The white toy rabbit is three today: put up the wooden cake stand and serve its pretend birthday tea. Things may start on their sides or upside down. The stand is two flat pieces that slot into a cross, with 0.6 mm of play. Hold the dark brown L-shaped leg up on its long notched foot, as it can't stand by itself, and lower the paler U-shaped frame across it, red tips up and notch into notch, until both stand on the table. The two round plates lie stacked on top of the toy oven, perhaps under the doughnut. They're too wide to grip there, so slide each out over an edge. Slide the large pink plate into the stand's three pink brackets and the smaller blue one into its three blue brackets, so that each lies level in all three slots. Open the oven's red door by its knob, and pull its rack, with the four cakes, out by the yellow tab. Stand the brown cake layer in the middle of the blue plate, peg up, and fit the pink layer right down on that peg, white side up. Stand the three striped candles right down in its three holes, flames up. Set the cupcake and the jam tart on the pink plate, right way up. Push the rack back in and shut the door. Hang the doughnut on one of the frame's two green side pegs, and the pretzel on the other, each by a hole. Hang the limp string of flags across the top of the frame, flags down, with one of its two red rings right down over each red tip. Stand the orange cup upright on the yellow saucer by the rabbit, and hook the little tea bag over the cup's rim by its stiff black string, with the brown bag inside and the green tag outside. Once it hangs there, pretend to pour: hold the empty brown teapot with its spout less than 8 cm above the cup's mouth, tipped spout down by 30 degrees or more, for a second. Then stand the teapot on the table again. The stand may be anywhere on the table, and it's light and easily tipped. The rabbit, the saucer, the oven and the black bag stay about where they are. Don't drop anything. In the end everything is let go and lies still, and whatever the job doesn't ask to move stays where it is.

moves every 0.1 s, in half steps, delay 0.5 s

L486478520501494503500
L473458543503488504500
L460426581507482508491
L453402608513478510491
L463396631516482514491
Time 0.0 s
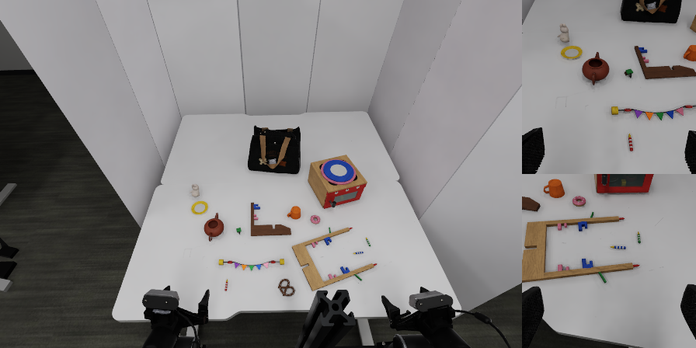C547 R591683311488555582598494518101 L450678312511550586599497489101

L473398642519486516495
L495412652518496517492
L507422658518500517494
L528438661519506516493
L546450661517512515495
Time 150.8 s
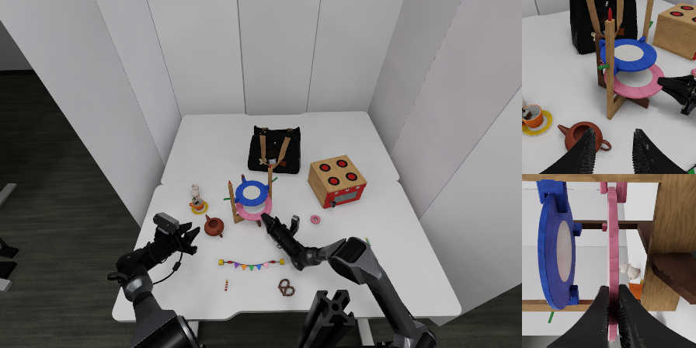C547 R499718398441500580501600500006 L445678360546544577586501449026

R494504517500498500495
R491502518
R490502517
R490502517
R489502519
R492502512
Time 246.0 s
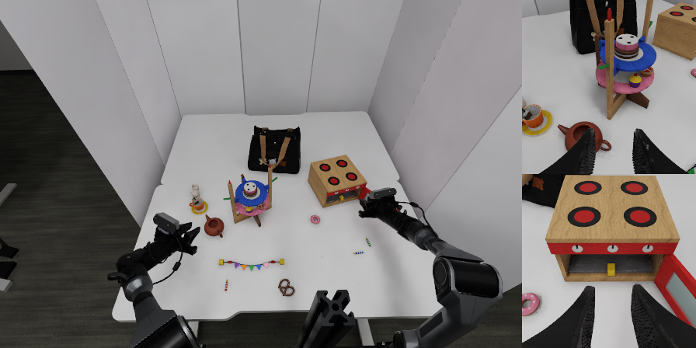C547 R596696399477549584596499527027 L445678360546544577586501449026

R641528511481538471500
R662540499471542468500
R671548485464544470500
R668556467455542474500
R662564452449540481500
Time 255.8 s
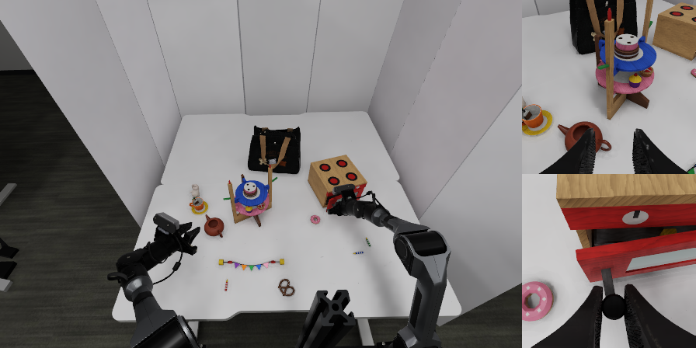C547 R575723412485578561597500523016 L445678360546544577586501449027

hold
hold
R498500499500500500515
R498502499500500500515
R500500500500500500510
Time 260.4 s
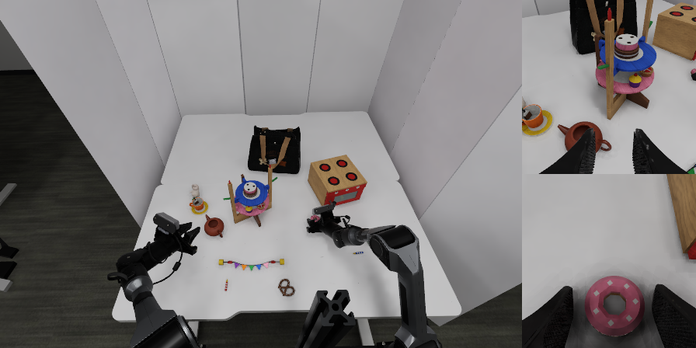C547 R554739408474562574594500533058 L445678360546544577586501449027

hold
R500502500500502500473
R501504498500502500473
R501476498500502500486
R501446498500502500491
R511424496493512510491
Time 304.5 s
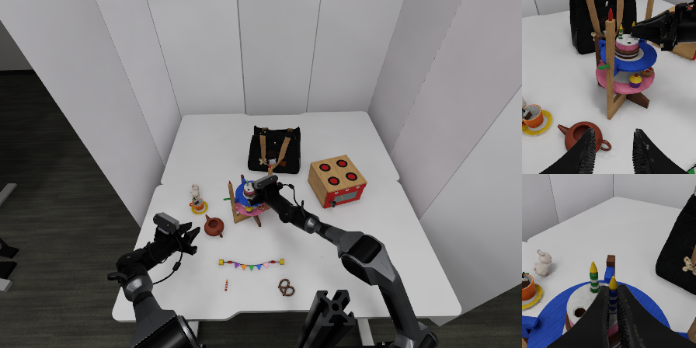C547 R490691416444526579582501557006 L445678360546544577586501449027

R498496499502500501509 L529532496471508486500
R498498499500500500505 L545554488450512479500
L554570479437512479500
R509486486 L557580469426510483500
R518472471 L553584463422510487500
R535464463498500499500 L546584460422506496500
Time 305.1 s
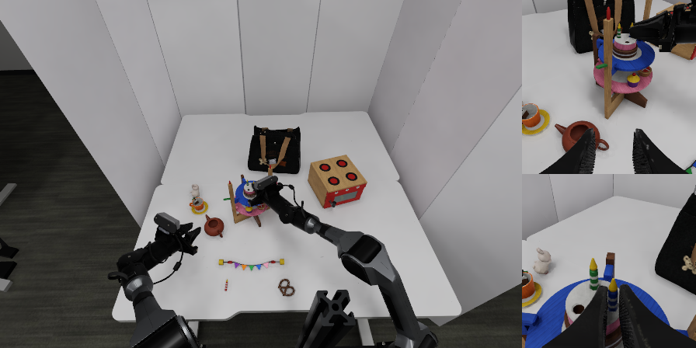C547 R490691416445526579582500557012 L447679360547546575585498448027

R544456463499502497500 L540582457421504503500
R573470481495504491500 L533580454422500514495
R601488501489506486500 L524580454424498521495
R634508510483506481500 L515578454427494532500
R654518511477506478500 L509576458432492541500
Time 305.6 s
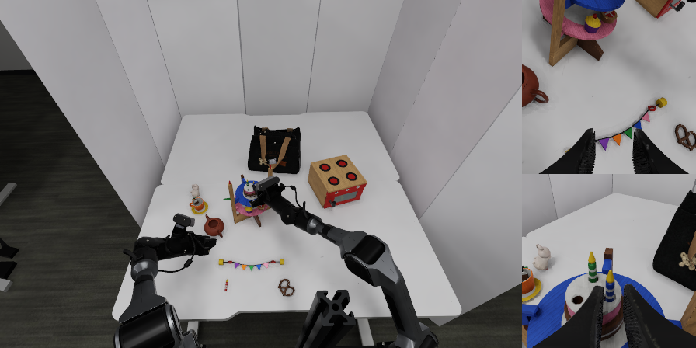C547 R493690413445528579582500557015 L458694355560567544578463450027

R660520494474502479500 L502572463440490551500
R660518480474500479500 L494570471448488559500
R654514460475494482500 L489562481462486566500
R650512445476492486500 L486556491472486569500
R640508424477490493500 L488542501486488558500
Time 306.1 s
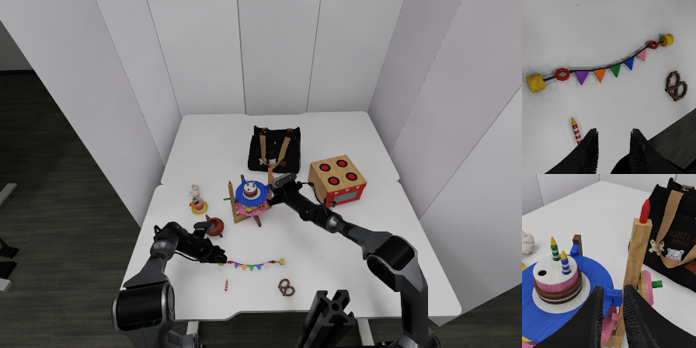C547 R511686411450537579584496555015 L465710346551586502584451474022

R630504413479488497500 L490530506494492546500
R616496395483486503500 L492516507498496528500
R606488384488482507500 L493508506499498515500
R586478368494480513500 L494502504501498507500
R570470361501478516500 L495500502
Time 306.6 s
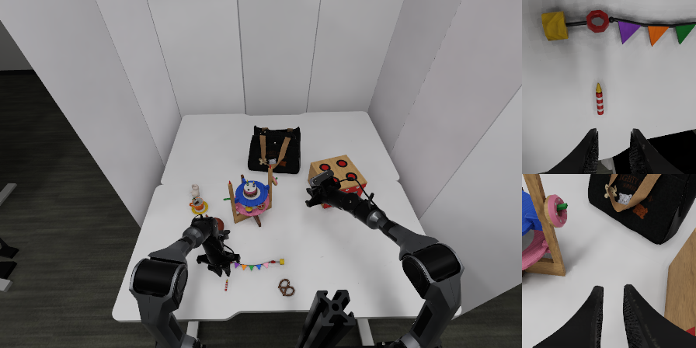C547 R546689406457555571583494555015 L466724341513596476598484493022

R542462359513476519500 L496500503
R525456363521476521500 L496500503
R505458392524480520500
R495460416523484517500
R490472451516490512500
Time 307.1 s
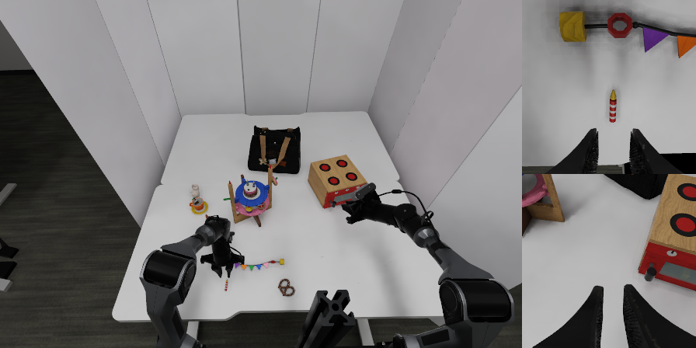C547 R572687384452561563580501561015 L465727341500597474600499496022

R490482475509492509500
R491488491504494506500
R491490496502496505500
R491492496502496505500
R493492497502496505500
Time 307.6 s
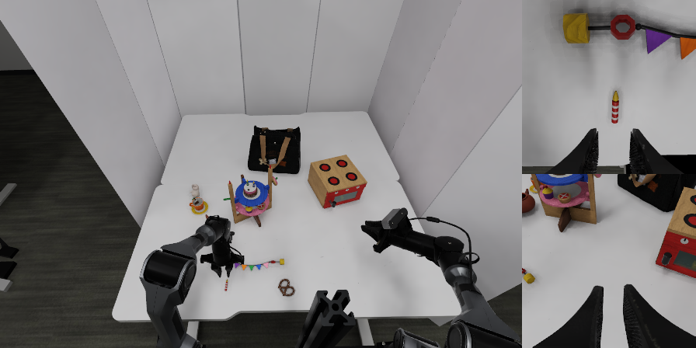C547 R579680361439548564573501569015 L465727342499597474600500496022

R493492497
R495496497
hold
hold
hold
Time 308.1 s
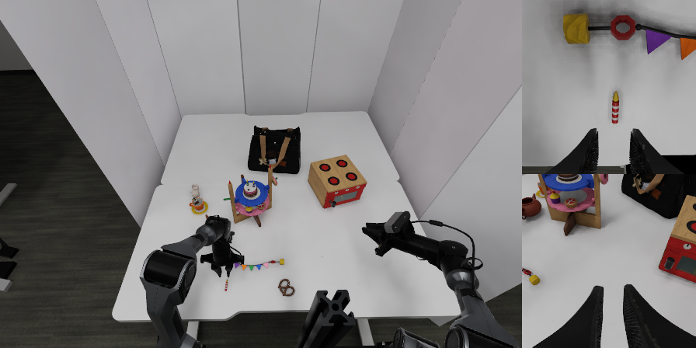C547 R578679359438545564571500570015 L465727342499597474600500496022

hold
L500522496
L502546492
L502560490
L502564490
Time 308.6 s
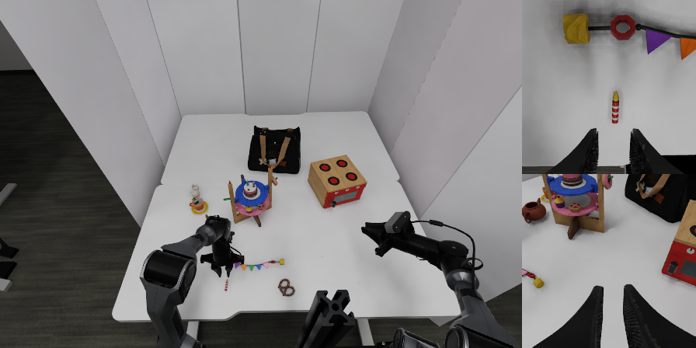C547 R578678359436544563571501571015 L465727342499597474600500496022

L502554492
L500546491
L499530493
L500518496
L502508496
L502506496
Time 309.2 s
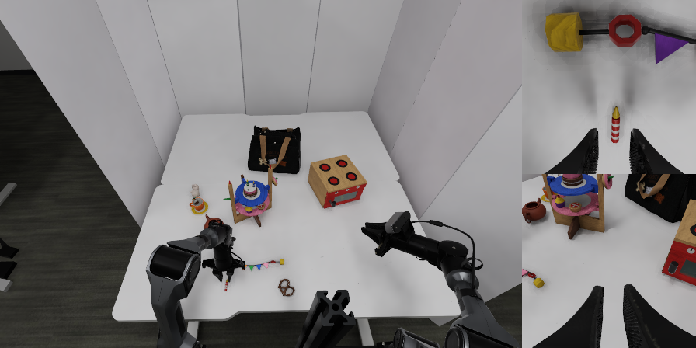C547 R578678359436544563570501571015 L465735340498596474600501496022

L500504496
L500504496
L502504496
hold
hold
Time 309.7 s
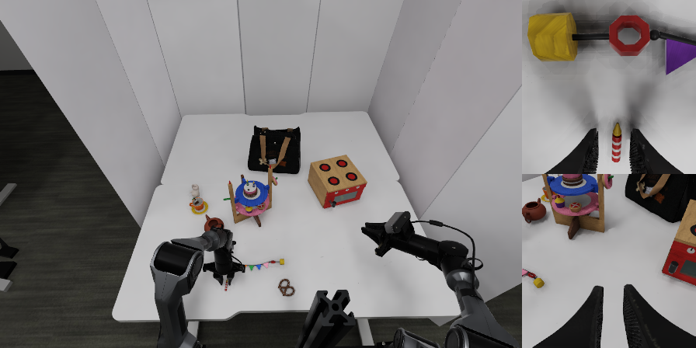C547 R578678359436544563570501571015 L464740340498597474600501496022

hold
hold
L500500500498500499478
L500500500498500499478
L500500500498500499492
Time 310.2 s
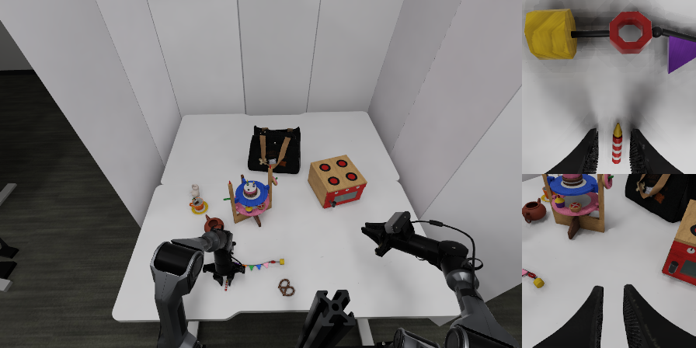C547 R578678359436544563570501571015 L464740339498597474600501496022

L500500500500500500495
L498500499500500500495
L499500502500498500495
R515524501487508494500 L499474502
R529550500475514488500 L500448504
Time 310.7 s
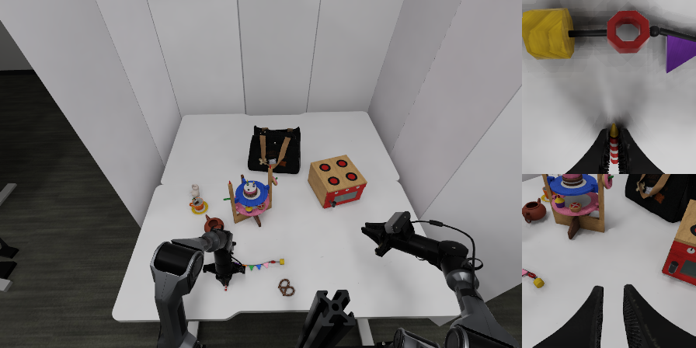C547 R578678359436544563570501571015 L465740339498597474600500496006

R556582498460528477500 L516438518513502491495
R580602495451536468500 L529436536526506483495
R603606498452544462500 L550442559543510474495
R617600500456550457500 L565444577558512466495
R631576509470554451500 L571440589567514465495
R643556516481556447500 L567434587568512468495
R643522534501552447500 L555426579566510473495
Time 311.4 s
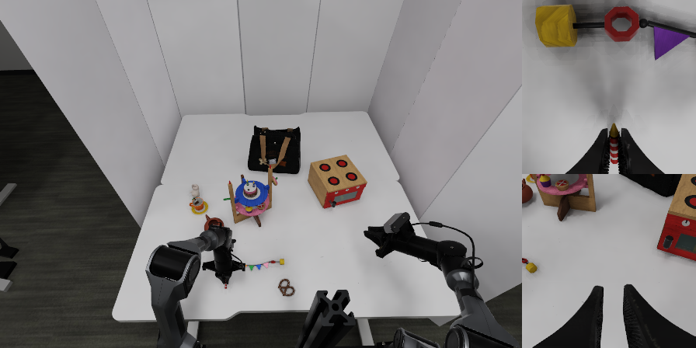C547 R583686358445556562577504564015 L466735340500597476600498495006

R638496550515548445500 L545418574561506478495
R611464570534536452500 L541404586569504480495
R586442585546524460500 L543390600576502480495
R546416604559506468500 L544386614579500482495
R516398616570494473500 L543386620578498484495
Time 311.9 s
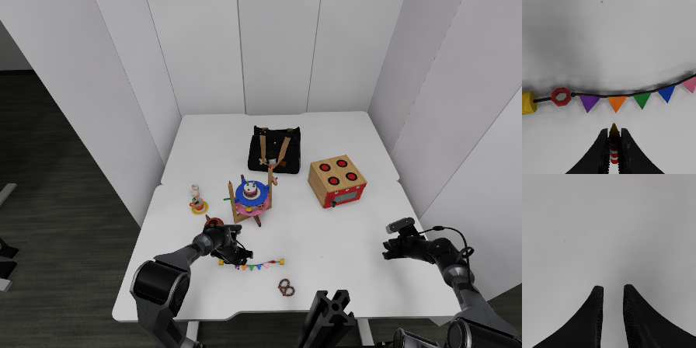C547 R606703358487582555594492534015 L477724354521597511597481484006

R481386615573482481500 L534396611570496487495
R458382608574474488500 L526408601560494491495
R416392589567460503500 L516410598557488496495
R384404573559448510500 L509404602561484498495
R358426548545438521500 L492398602563474503495
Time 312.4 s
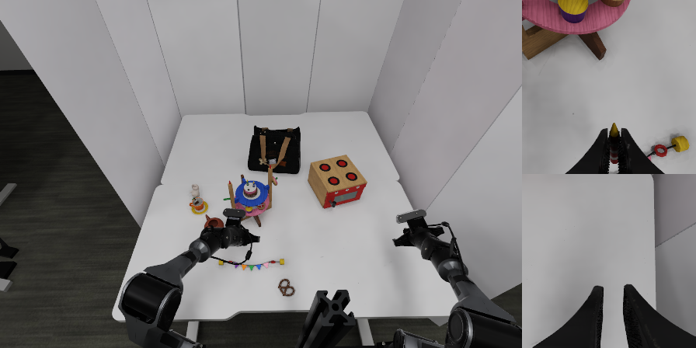C547 R624697371521567572592462509015 L486708372533579552594479472006

R343446528532430526500 L474396596563466508495
R338468501517426530500 L464418576550466510495
R336482482505424531500 L464440558537470511495
R342498461494424532500 L474474545523480508495
R348508446483426532500 L485496542514488504495
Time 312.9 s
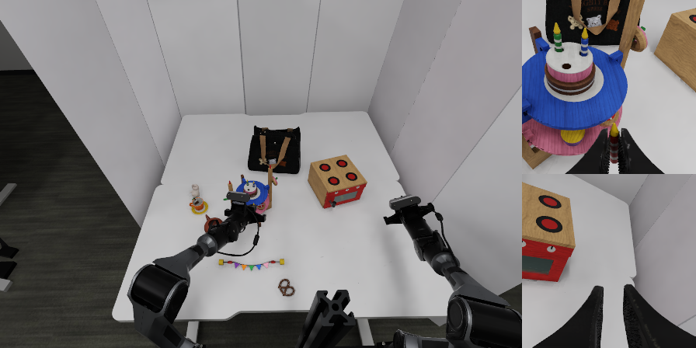C547 R613679388505529595590457508015 L491692393532550580595487471006

R364518432476430528500 L495510538509494500495
R378524425470434526500 L498512537507498499495
R405524429471444519500 L498496528509500500495
R426520436473454514500 L499484517509500500495
R453510458483470508500 L498482508507500499495
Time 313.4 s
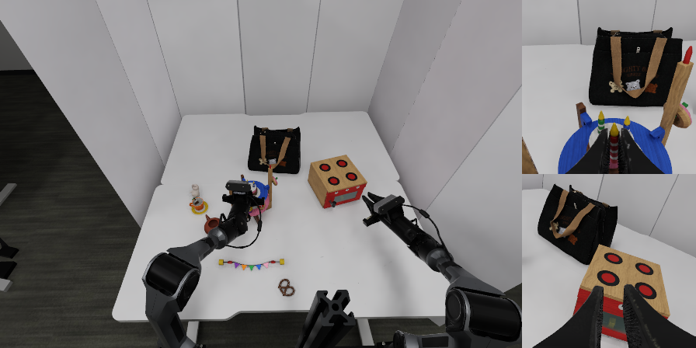C547 R583676387457519588584475547015 L485683406513530595599500487006

R473502478493482506500 L499482506507498499495
R485498491498490504500 L499480506507498499495
R487496494499492502500 L497480505507500499495
R489496495499492502500 L497482505507500499495
R489496495501492503500 L499486502
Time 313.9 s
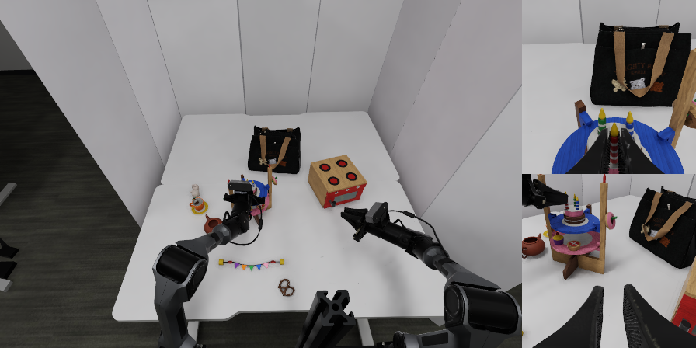C547 R565681374426524563564498576015 L485688411512529595599500488006

R491496496501494503500 L499488502
R493498497 L499494502
R496498498 L500496500
hold
hold
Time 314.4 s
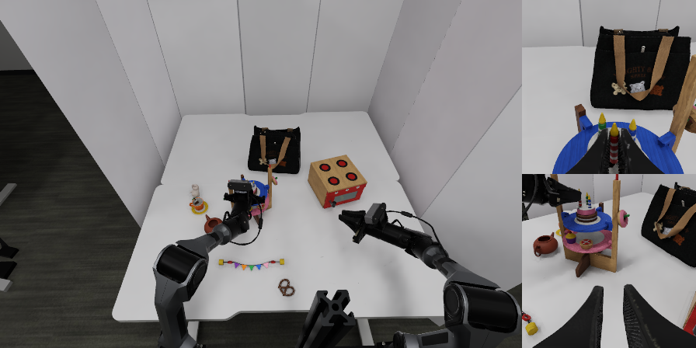C547 R563681373424525559561500579015 L485687411512527596599500488006

hold
L496506498
L494512499
L495512497
L495514496
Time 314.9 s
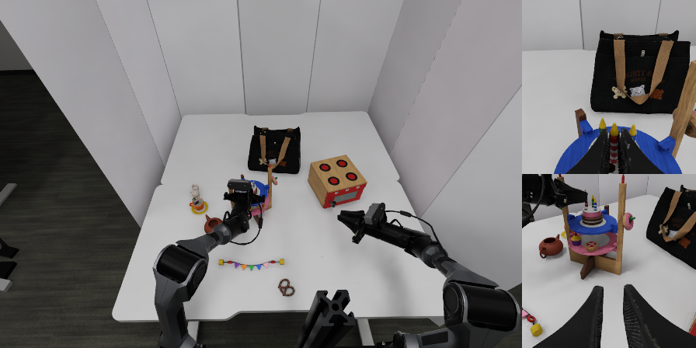C547 R562680372422524558560501580015 L485686412512526596599500488006

L497516496
L499514497
L499514497
L499514497
L499512497
L499510497
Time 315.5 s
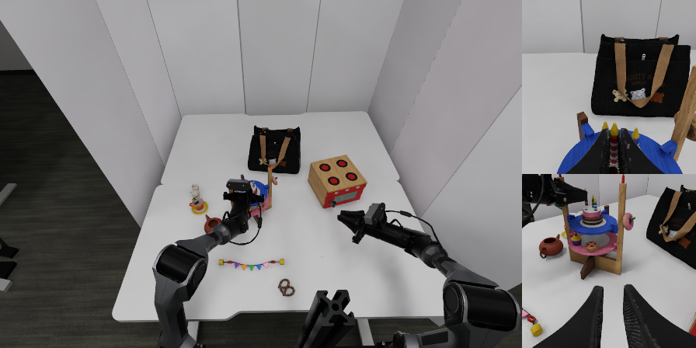C547 R562680372422524558560501580015 L485685412512524596599500488006

L501508498
L500504500
hold
hold
hold
L500506500
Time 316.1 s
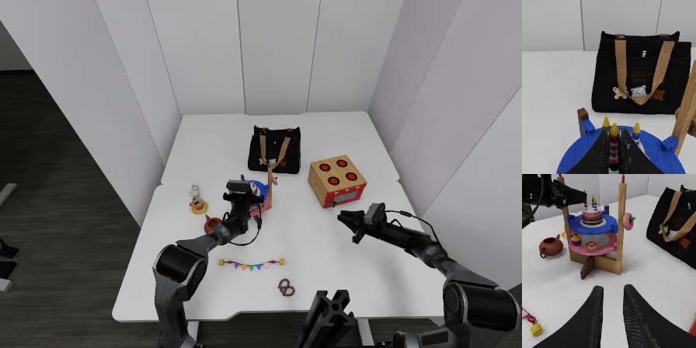C547 R562680372422524558560501580015 L484687412512525596599500488006

L500514500
L500518500
L502520501
L502512501
L502506501
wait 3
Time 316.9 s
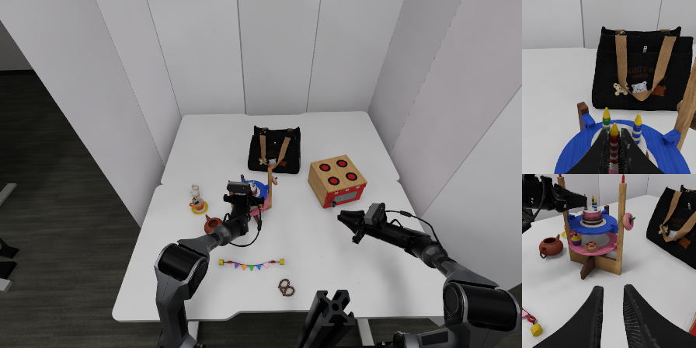C547 R562680372422524558560501580015 L484689412512526596599500488006

L500498500501500498514
L499498502501500498509
L499498502501500498505
hold
L500488480
L503476461499502502500
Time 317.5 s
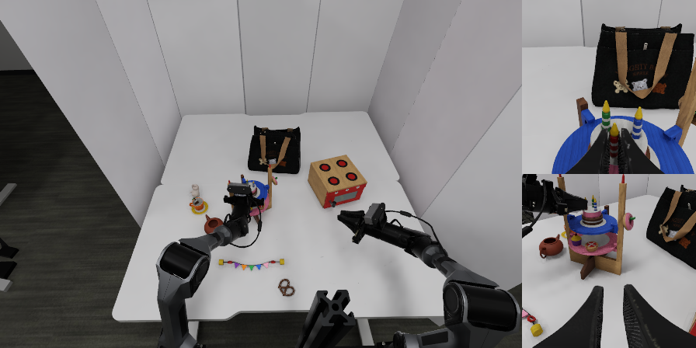C547 R562680372422524558560501580015 L485691412512526596599500488007

L503466451497502501500
L510456447497504501500
L544482454489516499506
L576510461481528498506
L606536459472538498510
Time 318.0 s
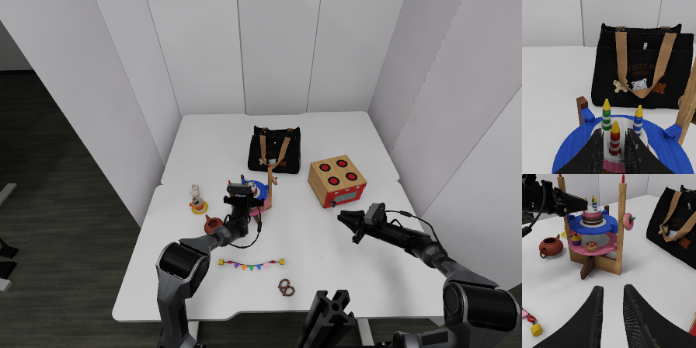C547 R562680372422524558560501580015 L484691411512526596599500488015

L622544456470544499507
L623546450467546500511
L619552444466544502508
L619564426461546508514
L621570411456550513510
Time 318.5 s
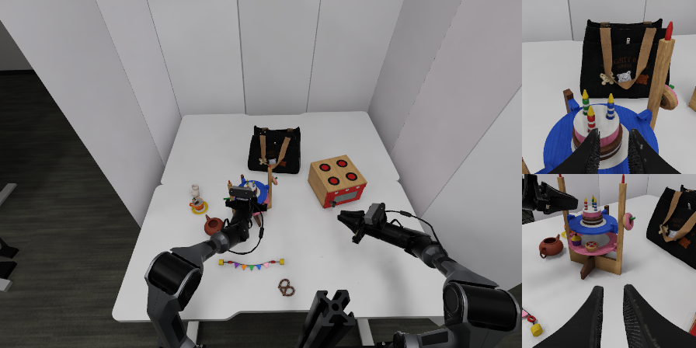C547 R562680372422524558560501580015 L490688402519532593598499480022

L613578392451552519515
L601580380449552524511
L578582368447550533517
L558580364448548540513
L530574362450542545518
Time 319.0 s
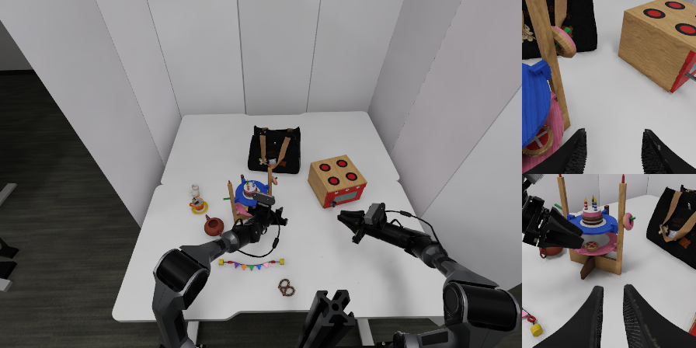C547 R562680372422524558560501580015 L514699391544553573588492453041

L511570364452538550512
L485558373457534559507
L466550380463532564500
L448534398470526568500
L438522411475520568500
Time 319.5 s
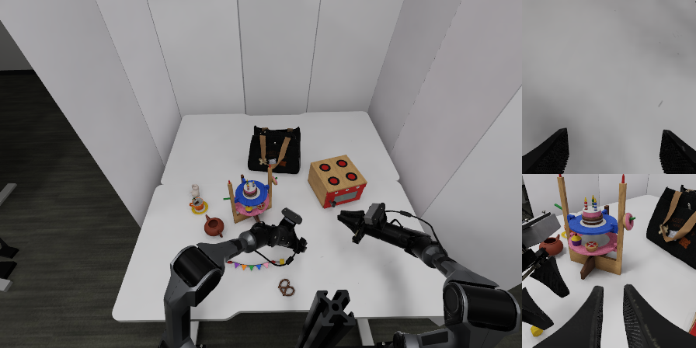C547 R562680372422524558560501580015 L531716366549581532569487429068

L442510435483514559500
L450500452489510548500
L469496472493506530500
L484494486495502515500
L493494492497502507500
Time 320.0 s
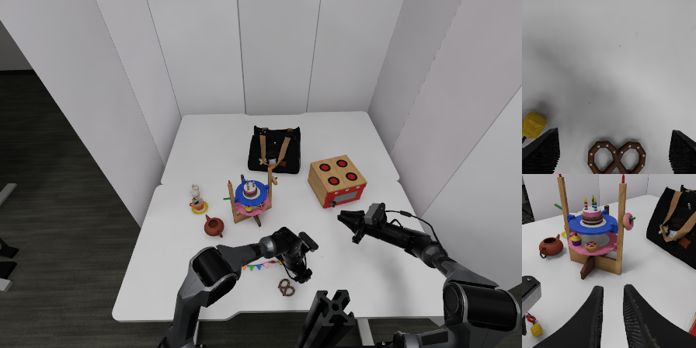C547 R562680372422524558560501580015 L527727342514599500556492417078

L496494494
L496494494
L497494492
L499496493
L500498496
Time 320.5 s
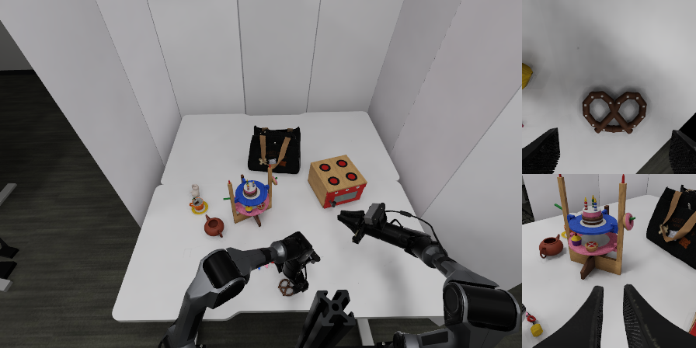C547 R562680372422524558560501580015 L520728336491599494553500415078

hold
hold
hold
L498520504
L495542506500498500500
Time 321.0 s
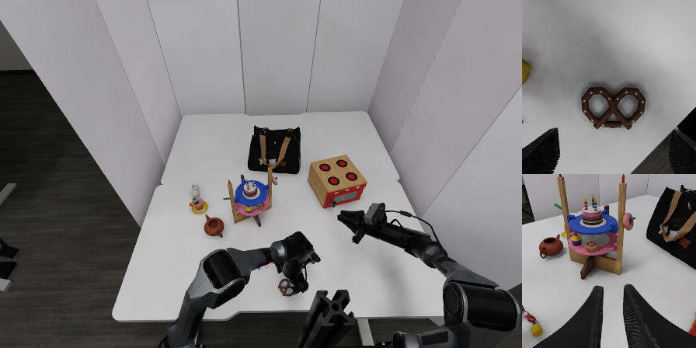C547 R562680372422524558560501580015 L520728335489599493552500415078

L497556507
L497562507
L497554507
L497546505
L497530505
L496518505
